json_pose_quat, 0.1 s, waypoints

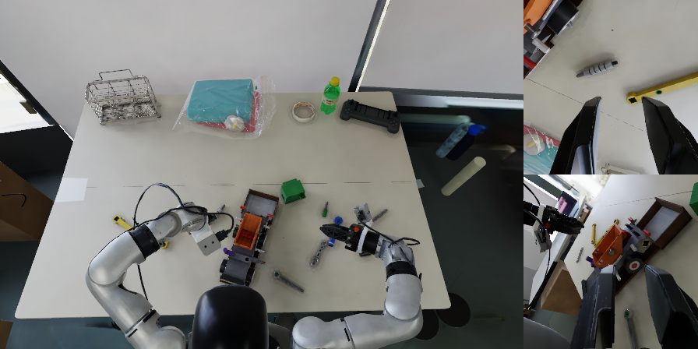R 286 -218 160, 43 86 -26, 48 -46 -74, 22. L 313 109 134, 25 -3 -97, -46 87 -15, 33. Camera -5 -37 995, 48 -2 -88, -3 -100 1
{"right": {"position": [0.286, -0.218, 0.160], "rotation": [0.511, -0.788, -0.090, -0.332], "gripper": 0.022}, "left": {"position": [0.313, 0.109, 0.134], "rotation": [0.118, -0.248, 0.961, -0.045], "gripper": 0.033}}

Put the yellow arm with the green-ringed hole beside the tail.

{"right": {"rotation": [0.511, -0.788, -0.090, -0.331]}, "left": {"position": [0.314, 0.197, 0.087], "rotation": [0.218, 0.109, 0.968, -0.059], "gripper": 0.034}}
